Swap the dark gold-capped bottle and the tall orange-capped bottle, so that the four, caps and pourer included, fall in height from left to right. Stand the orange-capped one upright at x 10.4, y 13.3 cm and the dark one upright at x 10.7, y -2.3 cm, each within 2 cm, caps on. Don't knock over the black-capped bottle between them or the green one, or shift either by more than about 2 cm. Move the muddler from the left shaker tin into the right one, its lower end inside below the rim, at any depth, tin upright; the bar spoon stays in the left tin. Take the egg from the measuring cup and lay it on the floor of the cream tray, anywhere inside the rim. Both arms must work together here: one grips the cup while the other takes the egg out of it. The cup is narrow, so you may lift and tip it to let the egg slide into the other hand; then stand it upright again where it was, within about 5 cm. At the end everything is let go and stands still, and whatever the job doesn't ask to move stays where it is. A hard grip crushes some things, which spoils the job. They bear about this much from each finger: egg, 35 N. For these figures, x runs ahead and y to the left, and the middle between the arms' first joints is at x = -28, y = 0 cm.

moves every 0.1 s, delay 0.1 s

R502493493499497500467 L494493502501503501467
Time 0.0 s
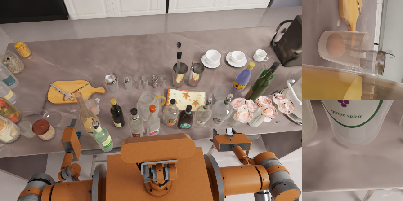C560 R596779365496564577600500506088e620755235 L398775367492536593497407536088e448762235

R504489485498493500468 L488488504502506502468
R508478477497488500477 L479477506504509504477
R509470471495484501489 L474469508506512506489
R509463472495481499500 L472465508506513507495
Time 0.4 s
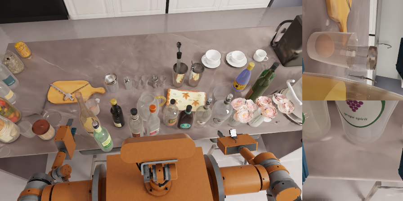C560 R596771359484565574598503519059e635746234 L393768369501531595502405531059e429765233

R507460474496480499500 L472465507505513507500
R504456479496478499500 L473464507504513508500
R501454483496478498500 L474464507503513509500
R496449493497477497500 L476462506503513511500
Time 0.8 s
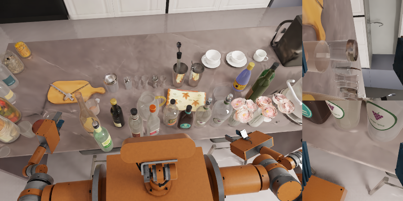C560 R597752349462568562588505548056e666719239 L382751372518524595515404522056e389762231

R492447499497477498500 L477461505503513512500
R489448509499478498500 L479457504501513514500
R486451514500480498500 L480453504500514516500
R482456517500481497500 L487445502498514521500e427431522
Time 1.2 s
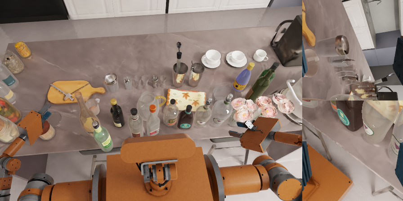C560 R591730348445571544567506574056e684696259 L374733373533525591534407513056e353743233

R478461519500482497500 L492440500496514526500
R471469519500484497500 L504440500495513528500
R466475518500485497500 L510443500495511529500
R459482516500484497500 L520450503496513527500
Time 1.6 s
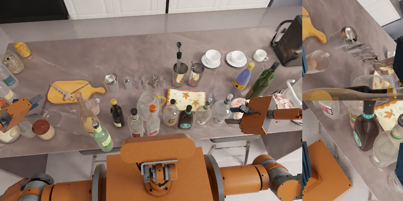C560 R580713356437572530547504588056e689671287 L374710372537545581567427510056e328713246

R453487517500485497500 L526455508497514525500
R449493515500486497500 L532464512497515522500
R445497515500487497500 L536470515498516520500
R443502514500488497500 L541478518498516518500
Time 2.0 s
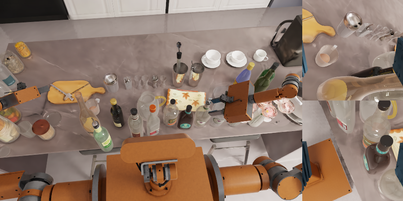C560 R560708362435574517528502596056e679648316 L386694374536562570589454496056e318679265

R442506512500488497500 L546483522499517516500
R443509511500489497500 L551492524499520515500
R443510511500490497500 L555498525498521514500
R444512510500491497500 L557510522496523515500
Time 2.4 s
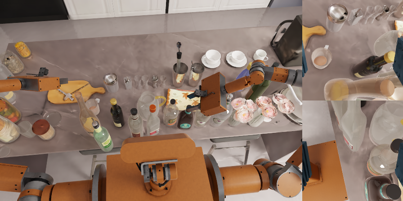C560 R536709367435576507512500599056e658637343 L407688383539572558592473471056e325645285

R445513510500492498500 L558518518495525517500
R454512508500494499500 L556530510493526519500
R463510506500495499500 L554537504493526519500
R474508504500497499500 L547544498491526519500
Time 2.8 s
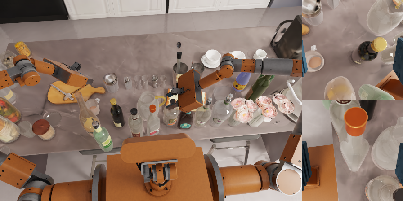C560 R513714371436577501501500600056e637636360 L433700388536587533577493436056e348624313

R482506503500498499500 L543547494491525520500
R491504502 L535543493492521517500
R497501501 L527538492493517514500
L518527495495511510500
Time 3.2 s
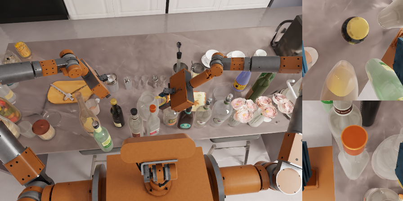C560 R509715372437577500499499600056e631637364 L446716384521597513556499417056e368622332

L513519496497508507500
L506509500499504503500
R500501502 L502502502
L500499503
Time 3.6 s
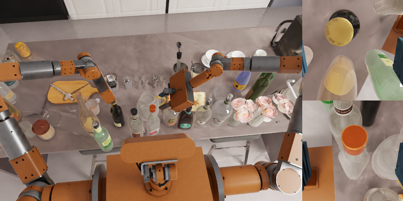C560 R509715372437578500499499600056e631637364 L451723382514599507548499412056e378624339

L500498503
L501498503
L501499502
hold
hold
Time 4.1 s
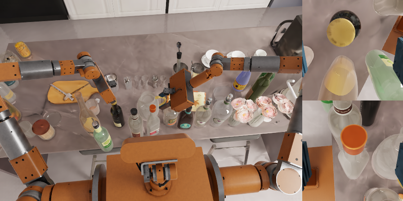C560 R509716372437578500499500600056e630637364 L451723383515599507548499412056e378624339

R497509500 L499508503
R494518500 L499517505
R490527500 L500527505
R487533500 L501532505
R485534499 L502533504
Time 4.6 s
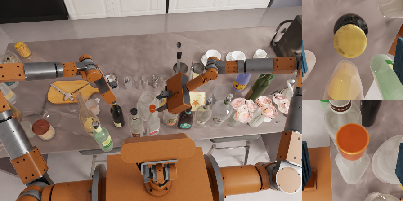C560 R505723372437577500499499600056e626640367 L451730386515599508548500412056e378627342

R484531499 L502531503
R487523499 L502523502
R490515498 L502516501
R495507499500500500460 L501508500500500500460
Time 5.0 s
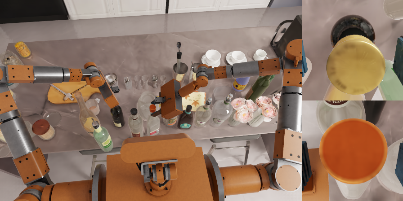C560 R499735372437577500499499600056e618645372 L451741387515599508548500412056e380633346

R498502499501499500460 L500503499500500500460
R500501500500500500460 L500500500500500500460
R501501500500500500466 L500500500500500500465
R501500500500500500470 L501500500500500500471
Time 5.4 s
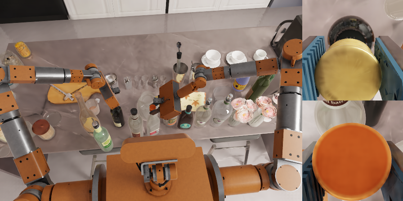C560 R498735372437577500499499600030e617645372 L452742387515599508547500412030e381634347

R500500500500500500470 L501500500500500500471
R500500500500500500470 L500500500500500500471
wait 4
R501493499 L500493498
R502486498500499499490 L501486496
R512483490500495499490 L503482482501504500490
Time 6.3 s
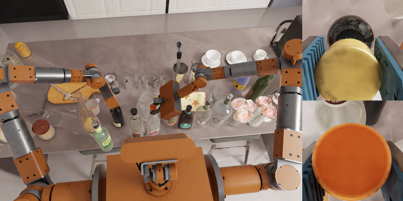C560 R499735372438578499498499600030e618645372 L451741385514599507547499412029e380632346

R520482482500492501490 L505480468501507500490
R528488474500489501490 L507486457500508500490
R532495467500487500490 L509494451500509500490
R529497465500487501490 L512498450500509500490
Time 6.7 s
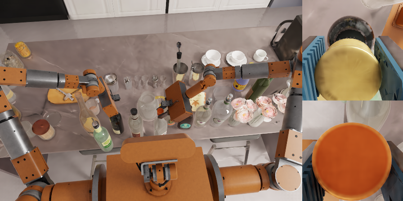C560 R509730362439579491484499599030e628647369 L454735370515599505538500408029e379627342

R525496464500487501490 L516499451500509500490
R520496469499490500490 L525499456501510500490
R516497475499492500490 L532499461501510500490
R511498481500494501490 L541499471500509500490
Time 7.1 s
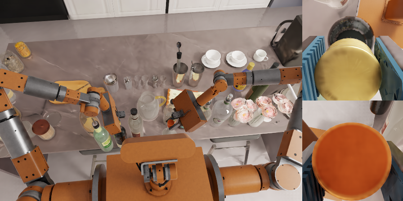C560 R519729348442578479467500594030e638650365 L462735351516599504526500403029e385622341

R508498486500495501490 L548498481500509500490
R504498493 L552498494500509500490
R500499499 L552499503500508500490
L550500515500508500490
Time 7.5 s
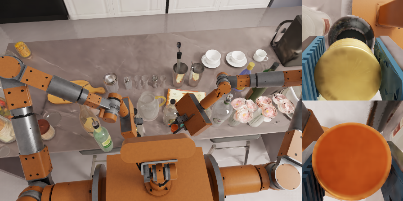C560 R522728343442578476461500592030e641652364 L482734345516599502514500401029e403621345

L548500523500508500490
L538501533500508500490
L528502541500509500490
L510507543499509500490e502535518
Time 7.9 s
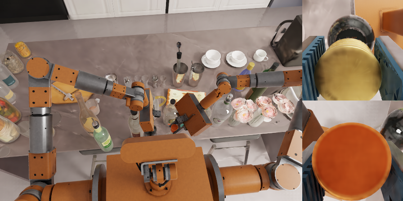C560 R522728343442578476461500592030e641652364 L500734357516599500501500400029e416630351

L497511542499509499490e493535516
L494516529500506499490
L495519517
L496514508
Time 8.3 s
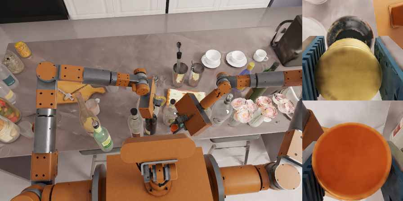C560 R522728343442578476461500592030e641652364 L499739372516599499489500401029e416641356

L498509502
L500504501
hold
hold
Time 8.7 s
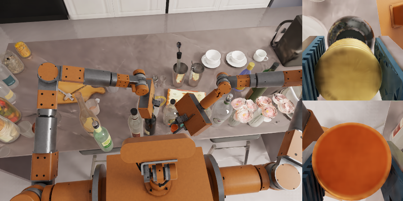C560 R522728343442578476461500592030e641652364 L499742373516599498489500401029e416644357

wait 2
L500500500500501500539
L500500500500501500539
L500500500500500500533
L500500500500500500521
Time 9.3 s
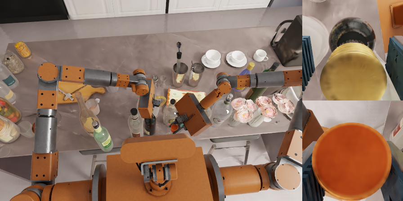C560 R522728343442578476461500592030e641652364 L499742373516599499489500401053e415644357

R495500499 L498489500500501500509
R490500498501501500490 L496479501
R477501496501502499490 L493460505505503496500
R466501494500502499490 L491446508509506494500
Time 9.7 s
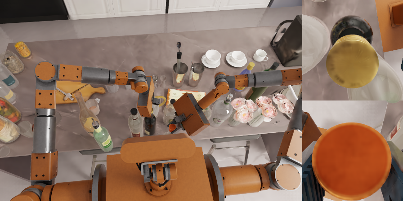C560 R518728343442578477463499593030e637650366 L498736374517598499488502401067e412641356

R455500491500502500490 L485439515515510492500
R448499491500502500490 L481438519519513490500
R446497489500502500490 L473443525522515491500
R446496489501502500490 L467448531524516492500
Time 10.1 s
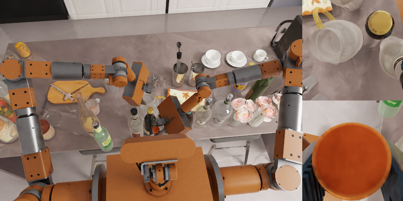C560 R499728340441578479467500594030e615644372 L491711381531593518473527408067e394631349

R446495492501502500490 L458459535525516497500
R446495495500503500490 L452469537525515501500
R448499508500503500490 L448481539523512505500
R450504519501503500490 L446489539521510507500
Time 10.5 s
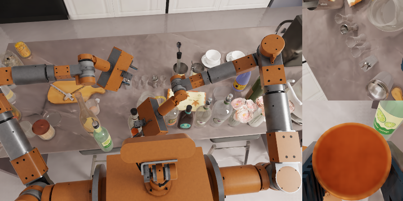C560 R476726338440578482472500596030e592640373 L474695396540581542454558433067e371631340

R458509531500503500490 L444497537520509510520
R465512537500503500490 L442503537519507511520
R475510544500505500490 L442508535518507512511
R484508547500505500490 L442512534517507513500
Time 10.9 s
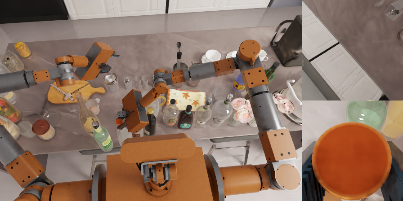C560 R460730352440578486476499597030e580649375 L450694412535571561436566460087e354639332

R494510539499505500490 L441516531517506513500
R501514528499504500490 L441520529516506513500
R502514515 L441525524515507513500
R501512504 L441528521515507512500
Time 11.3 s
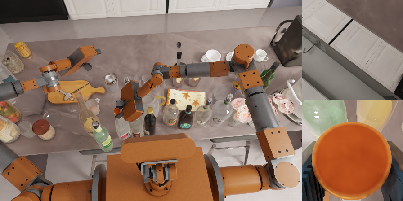C560 R457734366439578489482500598030e579657377 L426700425530560574420558485087e341652324

R501507500 L441534515513509511500e470533468
R501502500 L441539509511510510500e473530465
L446544500510513509500
L453549493509517508500
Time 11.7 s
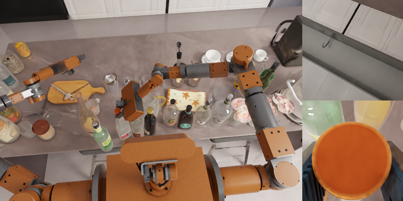C560 R457736367438578489483500599030e579658378 L403713431534549581412546510087e329665312

L464548488507517508500
L474544485505517507500
L484548480505522508500
L486552477506526510500
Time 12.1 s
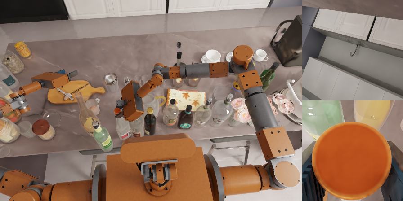C560 R457736367438578490483500599030e579658378 L391733425551545573415533540087e325670305

L494559473506530511500
L500562472506532512500e513522528
L507562471505532512500e517527532
L511560471505532512500
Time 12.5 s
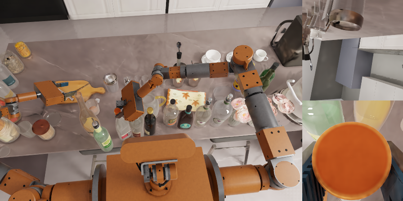C560 R457736367438578490483500599030e579658378 L389757414572548549438515577087e329674314

L511550477505527510500
L510541482504521508500
L508528487503514506500
L506518492502509504500
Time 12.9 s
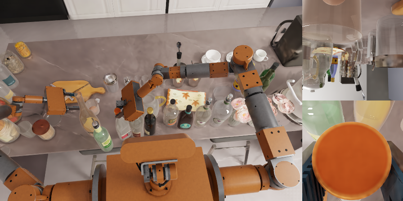C560 R457736367438578490483500599030e579658378 L394775405579556525468502595087e337683326

L503508497501505502500
L502502499
hold
hold
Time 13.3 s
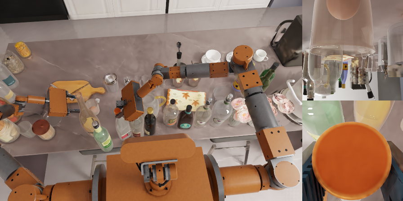C560 R457736367438578490483500599030e579658378 L395778404579558521474500597087e340685329

hold
R500501500500500500531 L507508500
R500501500500500500531 L514515500
R500500500500500500526 L522522500
R500500500500500500513 L527525502
R504490501 L529526502499500499500
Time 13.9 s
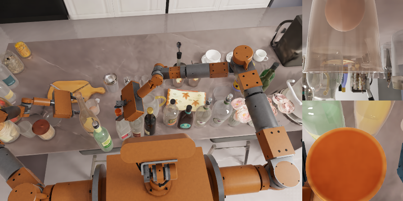C560 R457736367438578489483500598059e580658378 L401785404578558521474500597087e342689331

R509480501 L529524503
R522467504498506501500 L522518503
R533459506495511501500 L516511502
R545467518494518501500 L507505502
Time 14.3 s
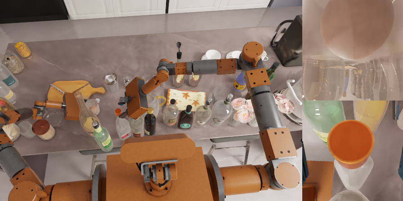C560 R464726368438578491488502599060e587652377 L411794405579558520474501597087e347695335

R551478526493523501500 L502502500
R551490538496522500500 L500500500500500500495
R545497547500519501500 L500500500500500500495
R541502551501516501500 L500500501500500500490
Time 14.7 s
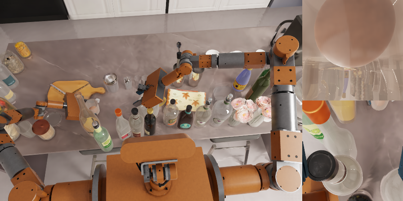C560 R483718380435576504518510598060e606641373 L412795406579558521474501597084e348696335

R540504552501515500500 L500500500500500500490
R538505552502515500495 L500500500500500500490
R537506553503514500495 L500500500500500500490
R538507552502514501500 L500500500500500500490
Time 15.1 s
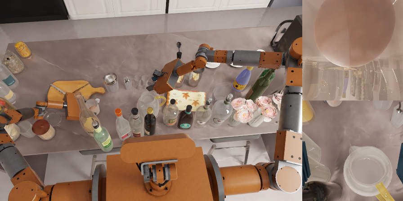C560 R501720405438575522541507591056e619641370 L412795406579558521474501597069e348696335

R539508552502515501500 L500500500500500500490
R540509551502516501500 L500500500500500500490
R540509549502516501500 L500500500500500500495
R541511549502516501500 L500500500500500500495
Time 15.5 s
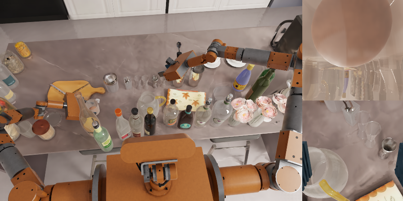C560 R515722425443573537559506581055e626642368 L412795406579558521474501597067e348696335

R541511548502517501500 L500500500500500500495
R542512546501517501500 L500500500500500500505
R542511545501517501500
R537510539501515502500
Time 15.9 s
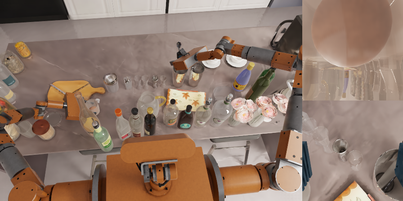C560 R533727445452571552577505564055e628643368 L412795406579558521474501597067e348696335

R530509532501512501500
R522507522501509501500
R516505515500506501500
R507503507
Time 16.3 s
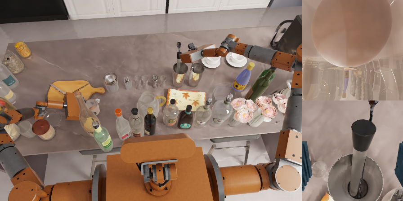C560 R544730458460570560586506550055e629645368 L412795406579558521474501597067e348696335

R502501502
hold
hold
R498510504
R495519507500501500500
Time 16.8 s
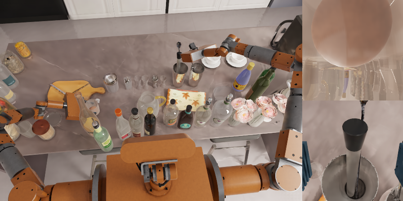C560 R546731459461570560587507548055e628646369 L412795406579558521474501597067e348696335

R493529510499502501500
R490534514
R489534516499501501500
R488531516
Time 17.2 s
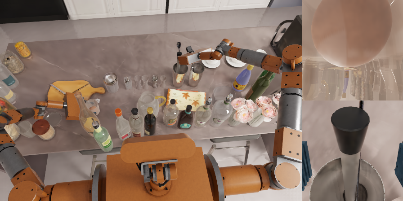C560 R543743465462570560588508546055e623654373 L412795406579558521474501597067e348696335

R490523513
R492516510
R496508505500501500494
R499502501500501500494
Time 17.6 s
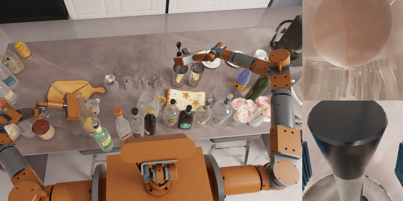C560 R539751470462570561589509545052e618663376 L412795406579558521474501597067e348696335

R499500499500500500487
R500500499500499500487
R500500500500500500487
R500501500500500500487
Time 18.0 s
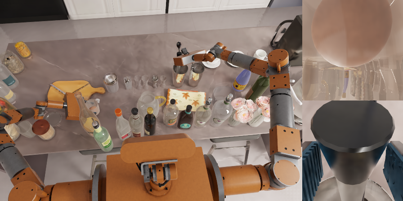C560 R539751470462570561588509546038e618664377 L412795406579558521474501597067e348696335

R500500500500500500487
R500500500500500500487
R500500500500500500487
R500500500500500500494
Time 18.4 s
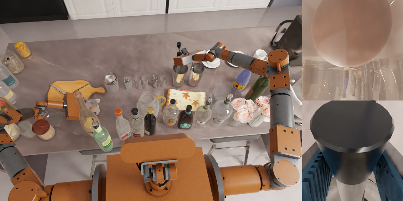C560 R539751470462570561588508546027e618664377 L412795406579558521474501597067e348696335

R500500500500500500494
R500500500500500500494
R500500500500500500504
hold
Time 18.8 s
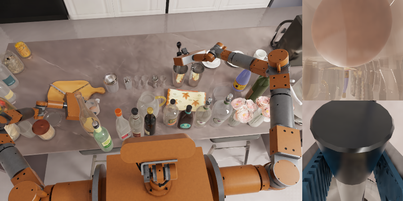C560 R539751470462570561588508546027e618663376 L412795406579558521474501597067e348696335

hold
R500491498501500501500
R501482496502499501500
R503466493506500501500
R504453489509500501500
R504444486510500501500
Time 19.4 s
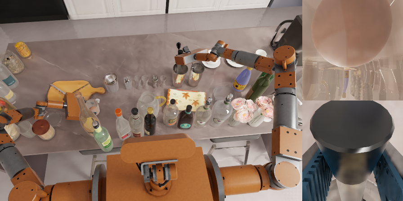C560 R540742467461566564588507546027e621655374 L412795406579558521474501597067e348696335

R505441484510500501500
R505440484510501501500
R505441486509502501500
R509441490507502501500
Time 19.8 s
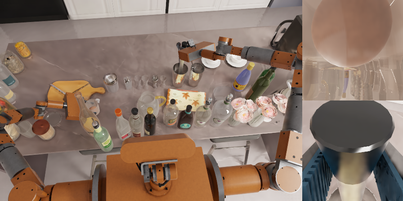C560 R542718460461556573589501546027e628640366 L412795406579558521474501597067e348696335

R514442494505504501500
R531454501503506501500
R545466507502506501500
R550482510501505500500
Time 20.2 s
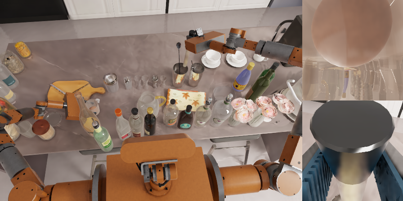C560 R550698459465550579591500541027e635631358 L412795406579558521474501597067e348696335

R547492510501505500500
R535498507500504500500
R524500505500503500500
R512500503
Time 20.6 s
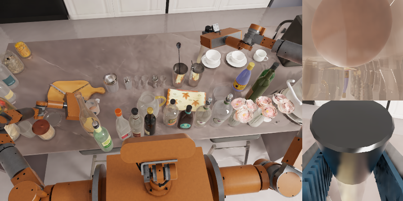C560 R568695462470550581594499535027e644630352 L412795406579558521474501597067e348696335

R502500501
hold
hold
R501510500
R501521500
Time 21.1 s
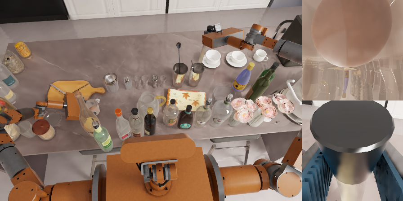C560 R570695463471550582594499534027e645631352 L412795406579558521474501597067e348696335

R501535500
R500544500
R501548500
R501547500
